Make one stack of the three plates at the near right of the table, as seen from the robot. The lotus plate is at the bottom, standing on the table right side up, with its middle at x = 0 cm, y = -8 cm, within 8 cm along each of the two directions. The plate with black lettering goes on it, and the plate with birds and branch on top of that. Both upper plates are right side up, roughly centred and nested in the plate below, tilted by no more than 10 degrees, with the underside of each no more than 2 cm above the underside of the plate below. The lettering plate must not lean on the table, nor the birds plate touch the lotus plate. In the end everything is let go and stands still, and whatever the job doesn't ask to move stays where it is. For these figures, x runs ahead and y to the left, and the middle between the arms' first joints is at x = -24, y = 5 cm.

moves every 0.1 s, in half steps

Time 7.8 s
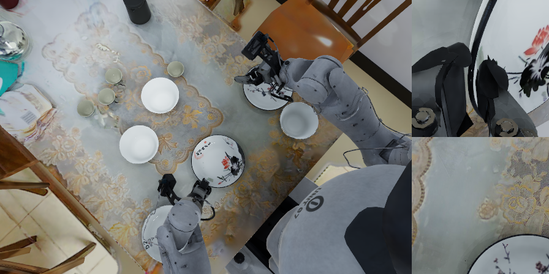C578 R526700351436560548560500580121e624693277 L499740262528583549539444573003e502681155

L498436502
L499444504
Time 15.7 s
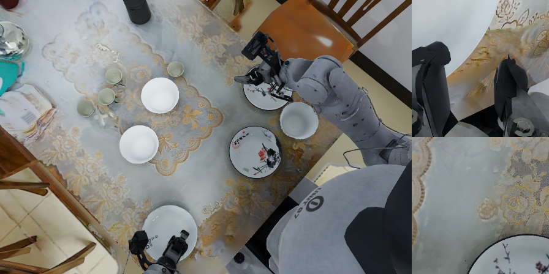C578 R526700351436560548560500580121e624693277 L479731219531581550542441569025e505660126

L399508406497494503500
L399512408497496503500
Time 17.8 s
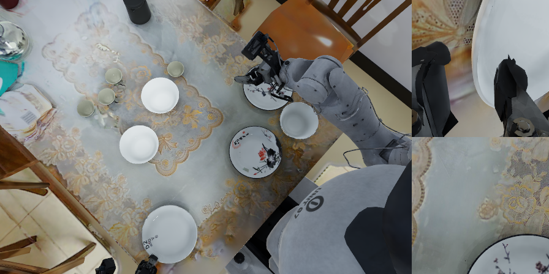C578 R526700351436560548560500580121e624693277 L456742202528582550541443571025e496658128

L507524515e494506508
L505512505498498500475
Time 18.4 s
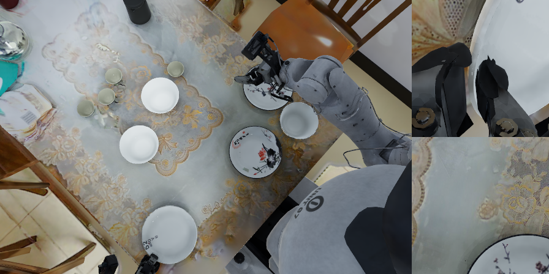C578 R526700351436560548560500580121e624693277 L457744203528582550540443571003e496658129

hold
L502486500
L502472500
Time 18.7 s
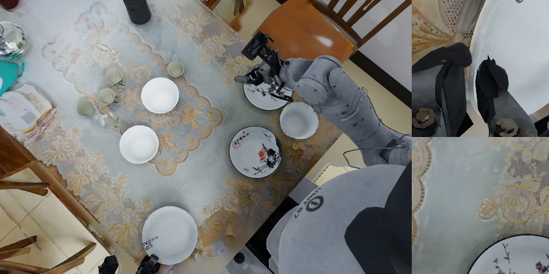C578 R526700351436560548560500580121e624693277 L457743203528582550540443572003e496657128

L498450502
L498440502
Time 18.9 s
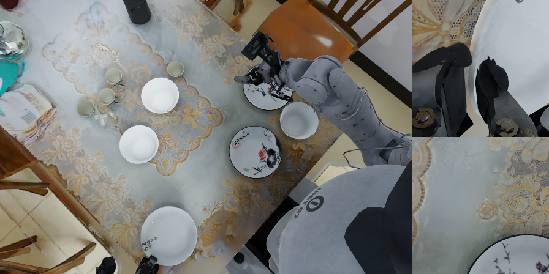C578 R526700351436560548560500580121e624693277 L457737203528582550540443572003e496655126

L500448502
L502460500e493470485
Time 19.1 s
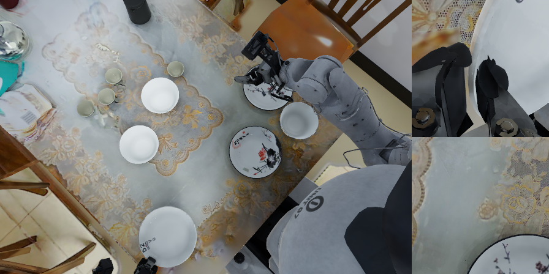C578 R526700351436560548560500580121e624693277 L457732203528582550540443572003e496652125

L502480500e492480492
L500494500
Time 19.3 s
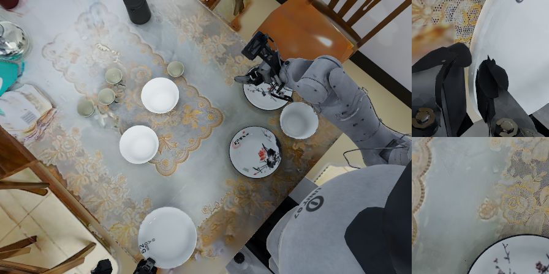C578 R526700351436560548560500580121e624693277 L457731203528582550540443572003e495650124

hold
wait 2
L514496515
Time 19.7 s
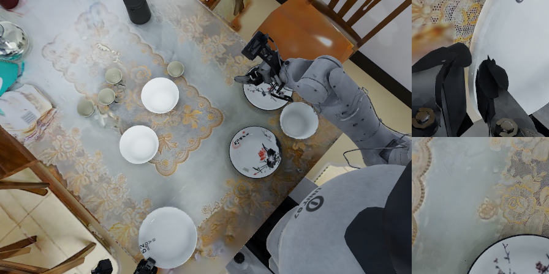C578 R526700351436560548560500580121e624693277 L458731203527582550540443572003e495650124

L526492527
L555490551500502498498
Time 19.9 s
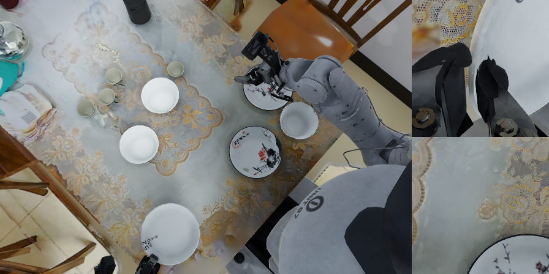C578 R526700351436560548560500580121e624693277 L461730207527583549540444572003e496651124

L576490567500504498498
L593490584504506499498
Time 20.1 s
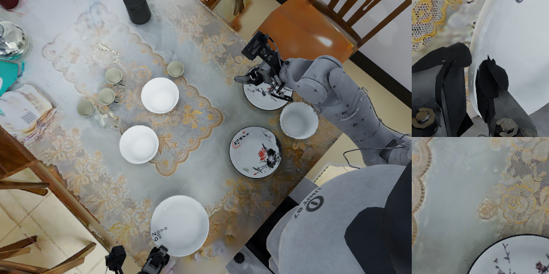C578 R526700351436560548560500580121e624693277 L469729214528583549540444572003e497652124

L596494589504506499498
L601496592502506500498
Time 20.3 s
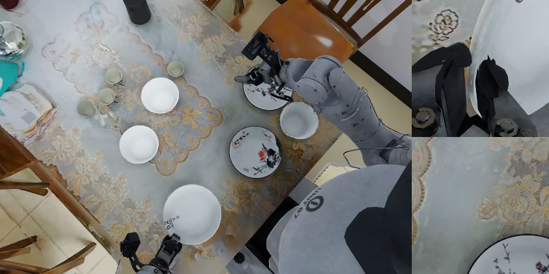C578 R526700351436560548560500580121e624693277 L478729222528583548541444572003e497655126

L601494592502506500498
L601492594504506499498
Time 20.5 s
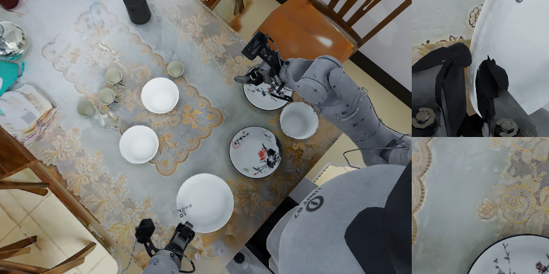C578 R526700351436560548560500580121e624693277 L488729231529583548542444571003e498660129

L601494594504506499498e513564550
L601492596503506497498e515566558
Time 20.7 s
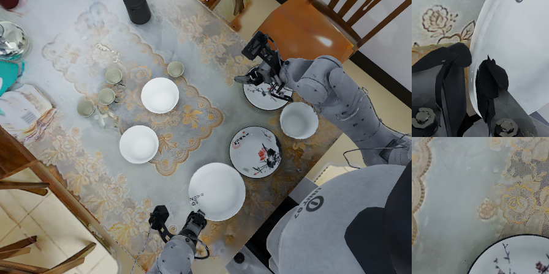C578 R526700351436560548560500580121e624693277 L497730240529583547543444571003e499666134

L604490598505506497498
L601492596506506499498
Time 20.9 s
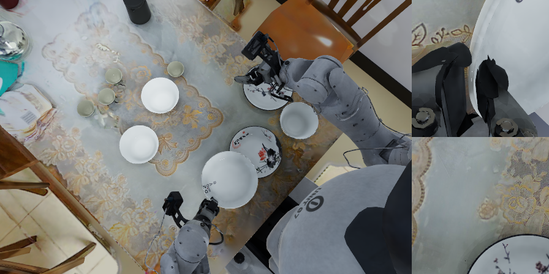C578 R526700351436560548560500580121e624693277 L507729249530583548544444570003e500673141

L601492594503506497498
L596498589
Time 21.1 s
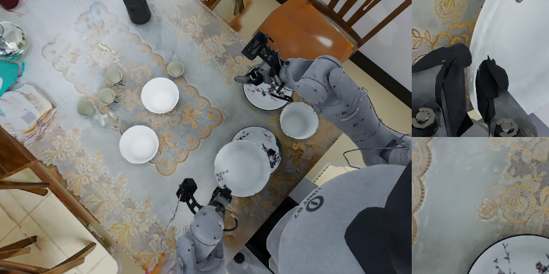C578 R526700351436560548560500580121e624693277 L517729258531582548545443569003e502678149

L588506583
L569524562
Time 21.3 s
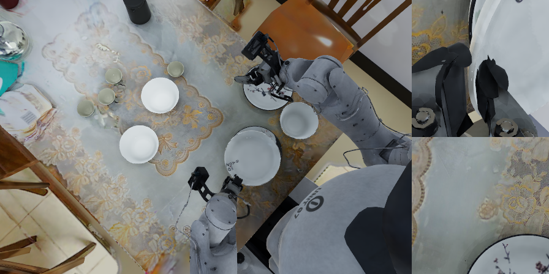C578 R526700351436560548560500580121e624693277 L525731266532582548545443569003e504682156

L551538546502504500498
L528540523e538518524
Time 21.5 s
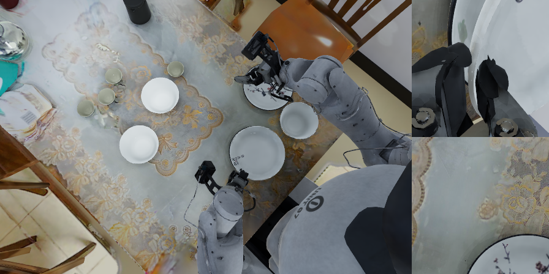C578 R526700351436560548560500580121e624693277 L529735270532582548546443568003e507685160

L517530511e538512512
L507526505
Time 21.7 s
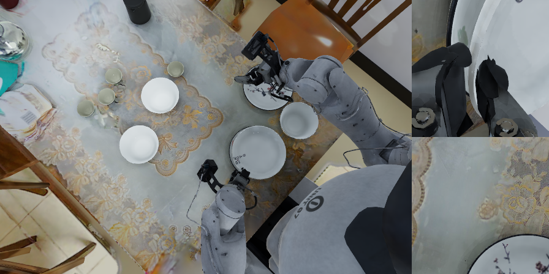C578 R526700351436560548560500580121e624693277 L530738270532582548546442568003e510686161

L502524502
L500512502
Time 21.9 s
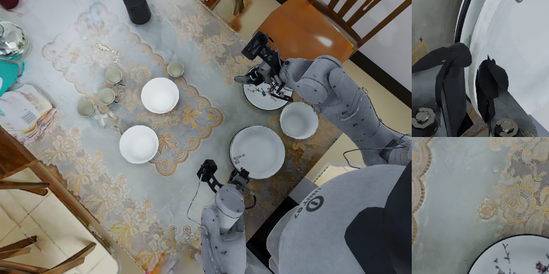C578 R526700351436560548560500580121e624693277 L529740271532582548546442568003e511686161

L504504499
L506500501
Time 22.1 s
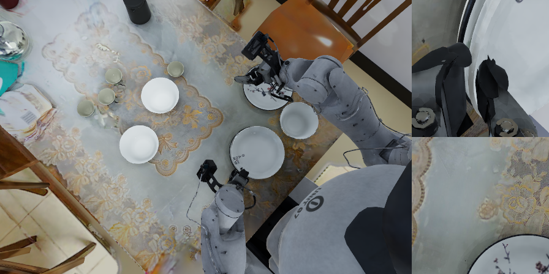C578 R526700351436560548560500580121e624693277 L530740271532582548546442568003e511686161

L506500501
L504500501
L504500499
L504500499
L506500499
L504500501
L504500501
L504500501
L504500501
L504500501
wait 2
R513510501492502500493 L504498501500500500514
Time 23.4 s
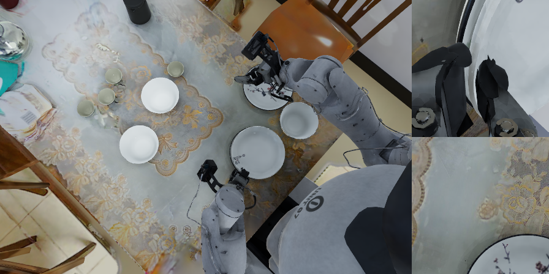C578 R526701351436560547560501580120e624693277 L530740271532582548546442568004e511686161

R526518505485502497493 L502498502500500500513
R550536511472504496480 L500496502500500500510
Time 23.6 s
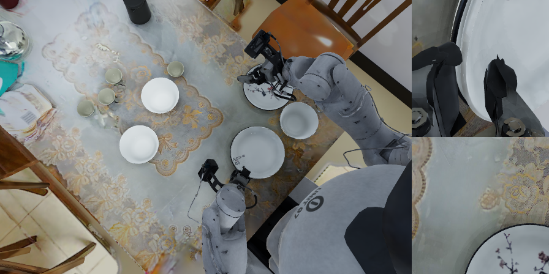C578 R529703351436564543560507580112e625693277 L531739271532581548546442567014e512686161

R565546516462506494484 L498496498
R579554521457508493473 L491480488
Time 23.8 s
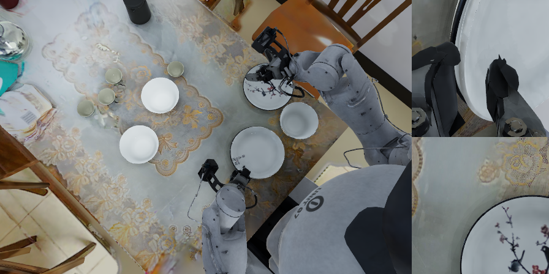C578 R536709352438571533562518577096e626692278 L531739271533581548546442567015e511686161

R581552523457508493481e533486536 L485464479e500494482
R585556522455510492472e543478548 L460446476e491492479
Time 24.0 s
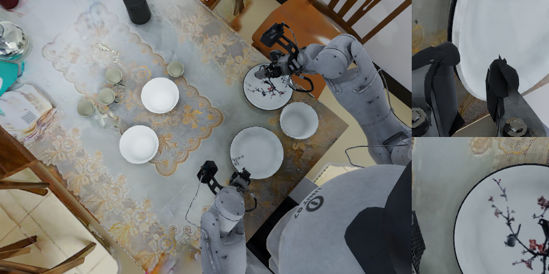C578 R542713353440576525563526573083e628691281 L530735269533581548546442567015e511685160

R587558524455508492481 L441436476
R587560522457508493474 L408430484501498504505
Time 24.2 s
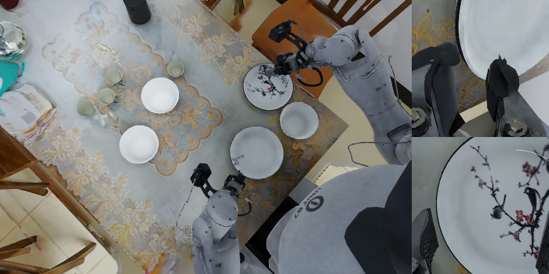C578 R553720355443582510566538564063e632689286 L523727266534581547546442567016e507684158

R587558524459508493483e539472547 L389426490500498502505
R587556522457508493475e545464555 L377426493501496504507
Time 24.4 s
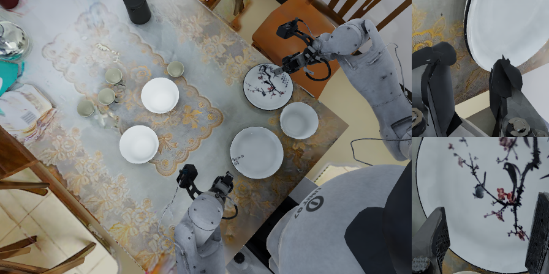C578 R561726356444583498568547556047e635686291 L513720264535581547545442567020e501682157

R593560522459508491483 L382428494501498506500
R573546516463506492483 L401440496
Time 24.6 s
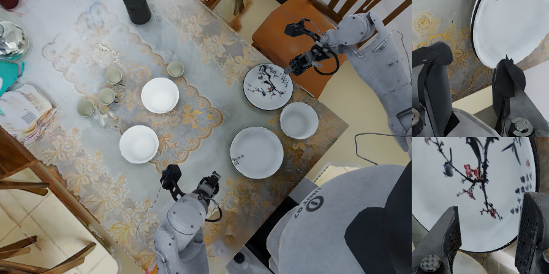C578 R569732358446583487571553547034e639682296 L503713264534581547546442567023e494679158

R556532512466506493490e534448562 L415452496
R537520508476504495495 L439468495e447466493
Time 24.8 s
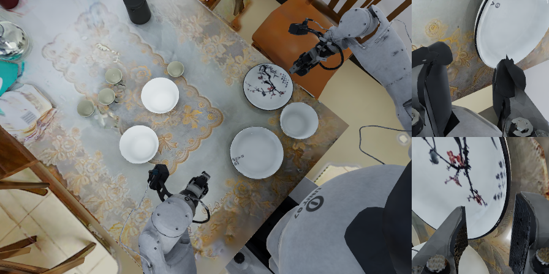C578 R574734359447582479572557540027e641678302 L496708263534581548546441567023e490677158

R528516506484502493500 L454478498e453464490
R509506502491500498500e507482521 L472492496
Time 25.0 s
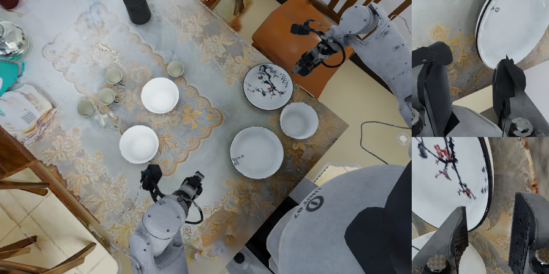C578 R576736359448582475573558536026e642676304 L493706263533581548546442567023e486674158

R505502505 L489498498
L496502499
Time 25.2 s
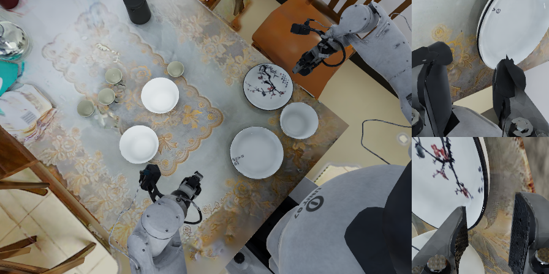C578 R576736359448582475573557536026e643675305 L492706263533581548547442567023e485673158

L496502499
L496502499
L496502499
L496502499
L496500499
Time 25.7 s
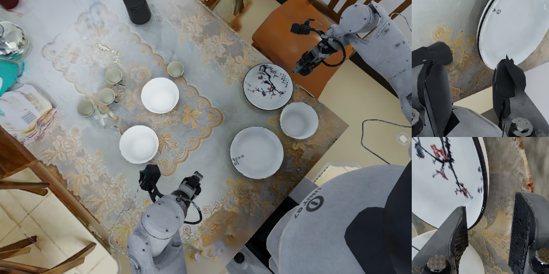C578 R576736359449582475573557536026e643675306 L492706263533582548546442567023e485673158

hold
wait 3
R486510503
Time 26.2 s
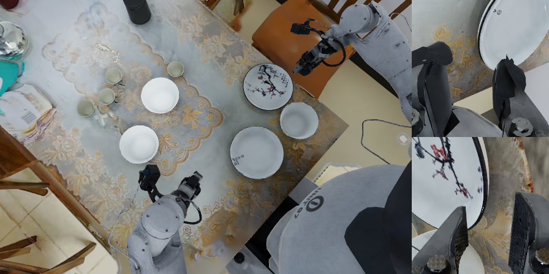C578 R576736360449582475574557536026e642675306 L492706263532582548546442567023e485673157

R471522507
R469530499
